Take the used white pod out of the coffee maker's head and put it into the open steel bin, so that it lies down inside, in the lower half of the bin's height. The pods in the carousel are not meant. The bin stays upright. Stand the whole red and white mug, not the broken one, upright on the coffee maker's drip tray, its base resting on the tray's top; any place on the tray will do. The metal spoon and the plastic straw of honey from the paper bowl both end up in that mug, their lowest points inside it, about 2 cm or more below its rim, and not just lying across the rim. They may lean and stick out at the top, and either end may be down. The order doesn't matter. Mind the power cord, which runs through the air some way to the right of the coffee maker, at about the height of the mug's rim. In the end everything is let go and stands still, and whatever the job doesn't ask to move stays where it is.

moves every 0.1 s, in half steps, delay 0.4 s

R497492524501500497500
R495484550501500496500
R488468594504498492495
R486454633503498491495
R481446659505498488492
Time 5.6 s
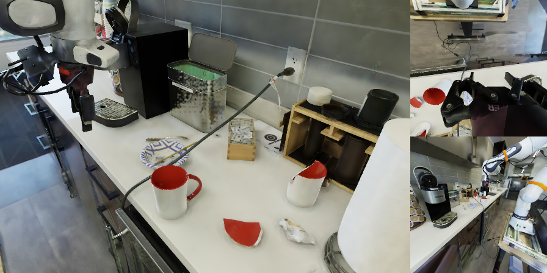C533 R421587396483598504442487581088e349484316

R481442672505498488500
R481442676505500488493
R482442676505500488500
R482442676504500486494
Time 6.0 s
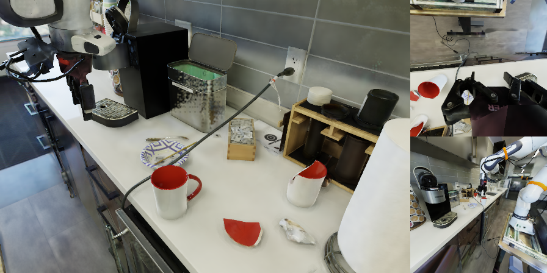C533 R419583407488599505440489579083e350483318

R484442673504498486500
R479442672503498484494
R477440673503498484500
R475440674501498485500
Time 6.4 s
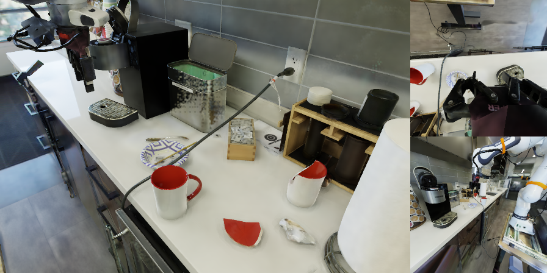C533 R414574431494600508439490578076e355483326

R475438674502498487500
R475438674500500487500
R477438673500500487500
R479440672501500489500
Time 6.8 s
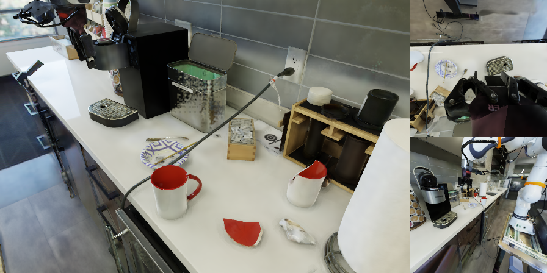C533 R409566455503599511436493577070e362483337

R479442670501500489500
R485450652501500491500
R490458633500502494500
R497472591
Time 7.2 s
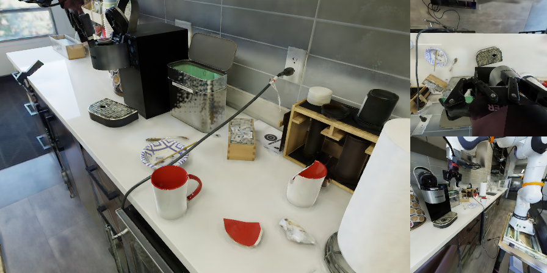C533 R404558475510599514434496575070e369487349

R505482555
R509488529
R511488513
R506486506
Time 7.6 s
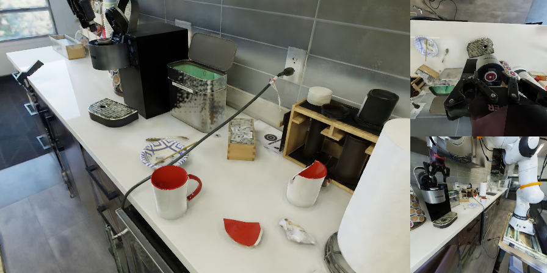C533 R399550498516597516433499574070e375496367

R504488505
R501490504
R501496504
hold
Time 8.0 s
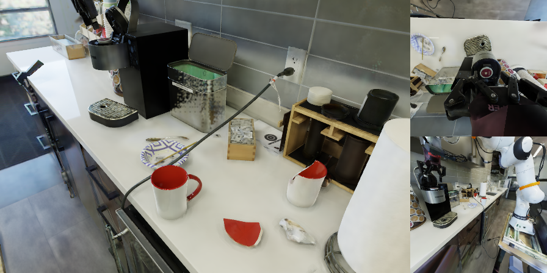C533 R400550502515598515433499575070e376501373

hold
hold
hold
hold
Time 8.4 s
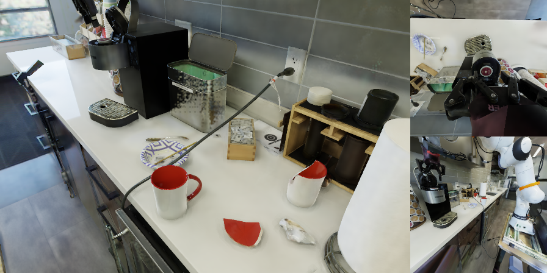C533 R400548503516598515434500575070e376502375

hold
R511516507
R521534519
R529554526
R534568533
R529564533
R521554527
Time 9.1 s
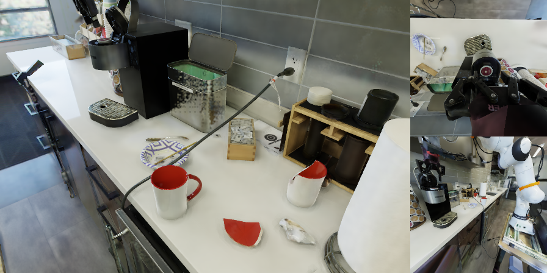C533 R400549503516598514434500575070e376502376

R514536519
R511524513506498498500
R509512508506498498500
R508506504
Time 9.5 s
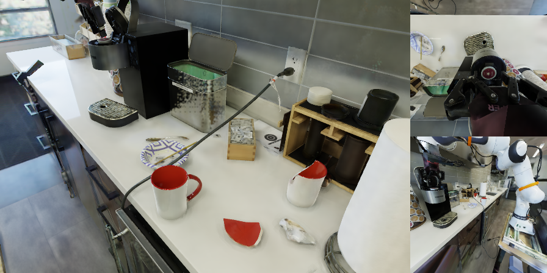C533 R404558506516598513435501576070e378505378

R506504500
R506504500
R506504498503500497460
R506506498503500497460
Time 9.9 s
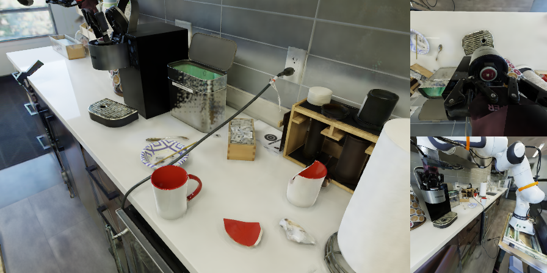C533 R405562508516598514434500575070e379507380

R505504496501500497460
R504502492502500499460
R502498493500500500460
R502498493500500500460
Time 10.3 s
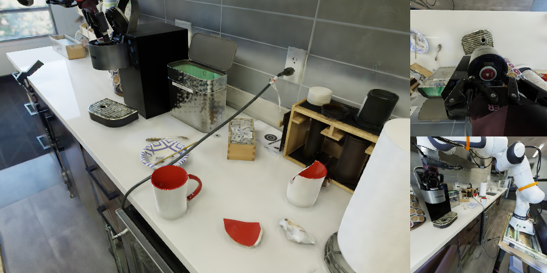C533 R405562509516598514434500575063e379507380

R500498494500500500460
hold
hold
hold
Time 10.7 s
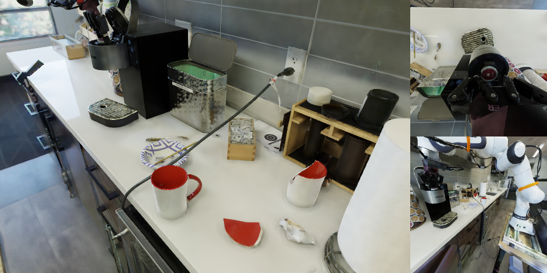C533 R406563509517597515434500575049e379506379

hold
hold
hold
hold
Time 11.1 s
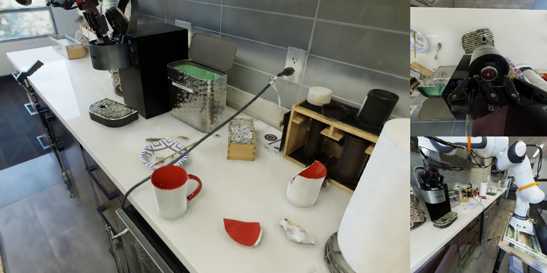C533 R406563508518597516434500575049e378505378

hold
R499474498
R499450498
R498418494
R498394492
R509384470499498498490
R520386450503494495490
R552402431506492492490
R580420414507492489490
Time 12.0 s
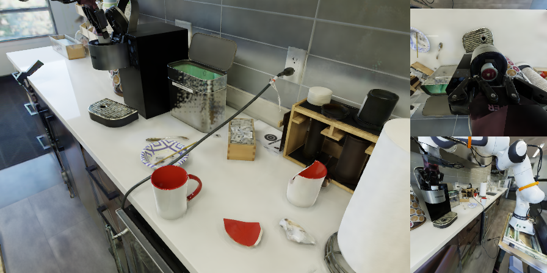C533 R406556508518597516435499576049e378505377

R611460414508492487490
R631494425510492486490
R639532443508492487490
R640556458509492489490
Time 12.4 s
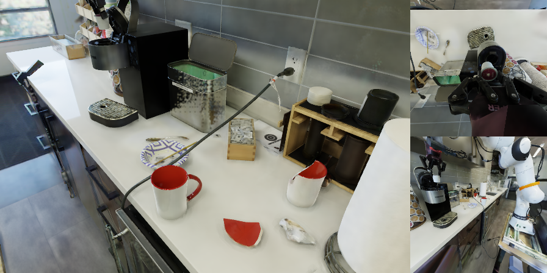C533 R411539501521596519435499576049e377500372

R636570473509490489490
R634574485510490491490
R630574492510490491490
R628574501510490491490
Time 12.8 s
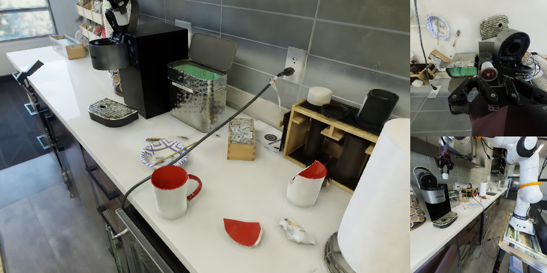C533 R433536490527593524435500576049e378493361

R630578511510488491490
R630582519510488491490
R629584524510488491490
R629586528510490491490
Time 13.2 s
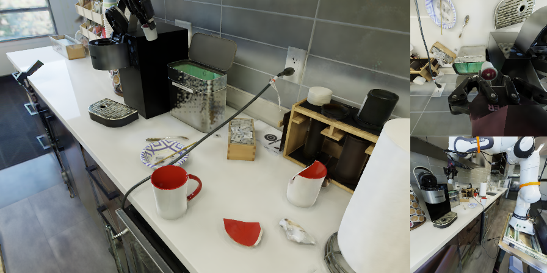C533 R456546484532591528435500576049e383493358

R609574532510490491490
R593560535508490491490
R559534540506490494490
R530512543505490496490
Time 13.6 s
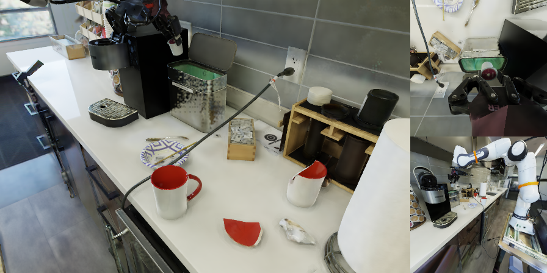C533 R475557482536588531434500575049e389496359

R511498541503490497490
R502492539501492497490
R501494537501492497490
R499498536501492497490
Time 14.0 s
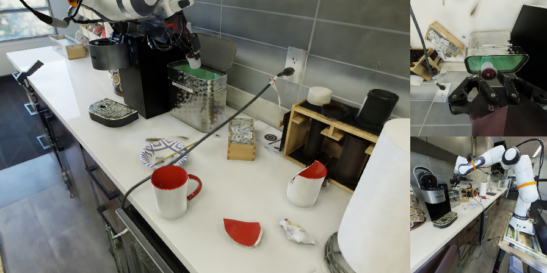C533 R490568481538586534434500575049e396501362

R500500532502492499490
R500500525
R503498516
R502496508
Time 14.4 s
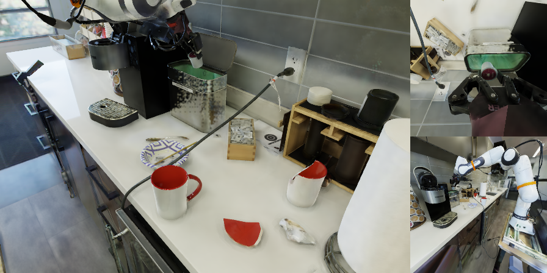C533 R491568482539585535433500574049e397502363

R501496502
R499496498
R496498495
R496500495
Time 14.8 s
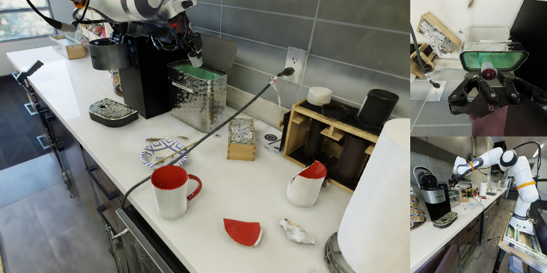C533 R491568486538585537430500572049e398504365

R496500495
R496500495
R496500495
R496500495
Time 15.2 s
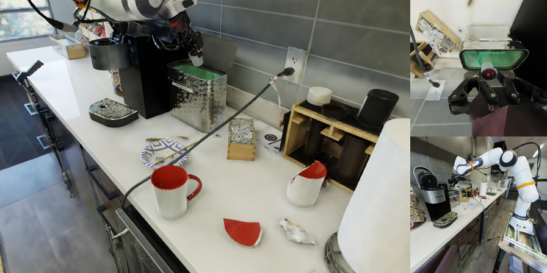C533 R492568486538585538430499572049e399505365

R498500494
R498500494
R498500494
R498500494
R498498494
R498498494
R499500496
R499500496
R499502496
R499502496
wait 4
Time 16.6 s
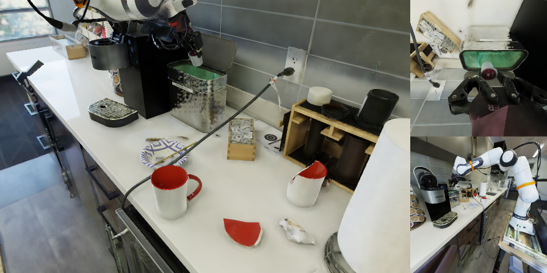C533 R491568486538585537430499572049e398504365

hold
hold
hold
R506522506495502504490
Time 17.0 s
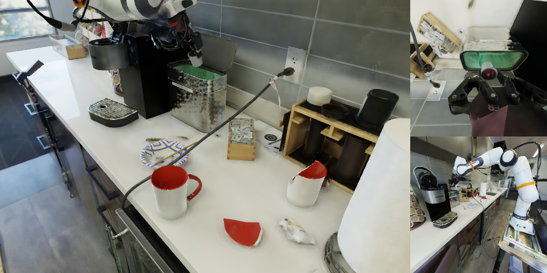C533 R491568485538585537430500572049e398504365

R512544511492502509490
R521576519486502515490
R531596530483500518490
R536608541481500521490
R536614547479498521490
R535610550485498517490
R535606550488498514490
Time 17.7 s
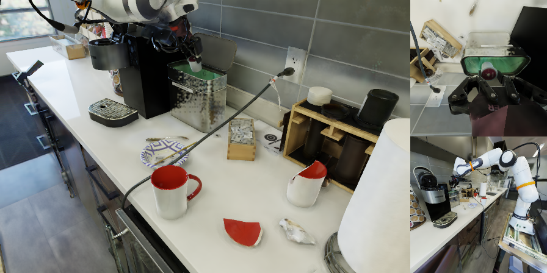C533 R491572484535588533431500573049e399505365

R534598548492500509490
R532590542495500506490
R529580539
R528570535
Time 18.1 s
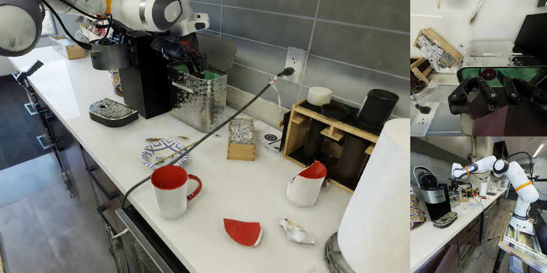C533 R494590485523595522431500573049e407519374

R524558530
R521546527
R518538524
R515532520
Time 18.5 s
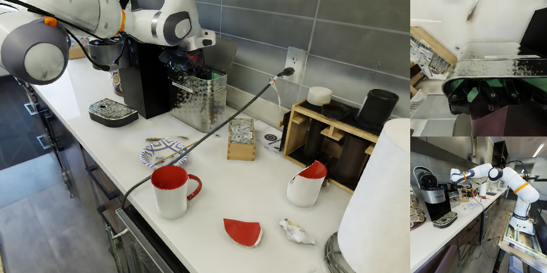C533 R496603489519596520431499573049e411533380

R512522517
R511516513
R508510512498500494515
R507508510498500494515
